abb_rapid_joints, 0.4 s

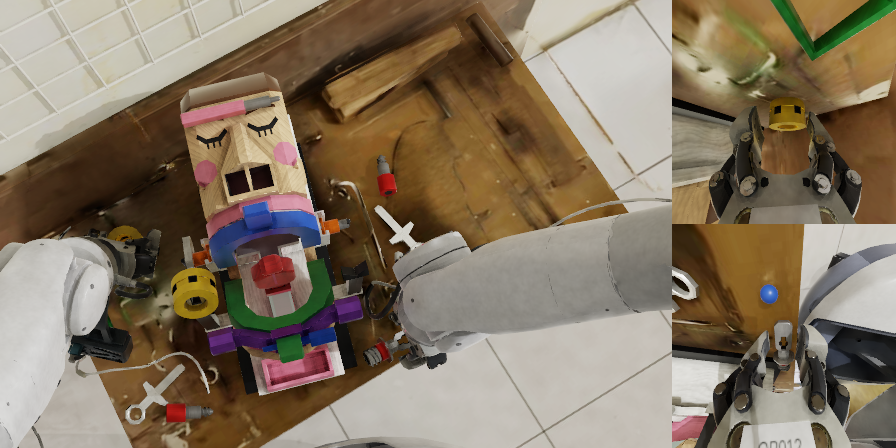R joints -28 -64 -38 -79 133 18 -35, 298 -126 13, -1 7 -100, -97 -24 0, 37. L joints 52 -77 -15 -32 -148 5 24, 495 188 19, 36 -19 -91, 45 89 -1, 61. Camera 175 1 1114, 25 -6 -97, -25 -97 0
T_ROB_R: MoveAbsJ [-27.7,-64.4,-38.2,-79.0,133.2,17.9,-34.8], vmax, fine, tool0;
T_ROB_R: g_MoveTo 36.8;
T_ROB_L: MoveAbsJ [51.6,-77.4,-14.9,-32.5,-147.9,5.2,23.6], vmax, fine, tool0;
T_ROB_L: g_MoveTo 61.1;

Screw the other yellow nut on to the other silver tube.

T_ROB_R: MoveAbsJ [-27.7,-64.4,-38.3,-79.1,133.0,17.9,-34.8], vmax, fine, tool0;
T_ROB_R: g_MoveTo 36.1;
T_ROB_L: MoveAbsJ [51.5,-77.4,-14.8,-32.0,-147.8,5.3,23.6], vmax, fine, tool0;
T_ROB_L: g_MoveTo 61.7;
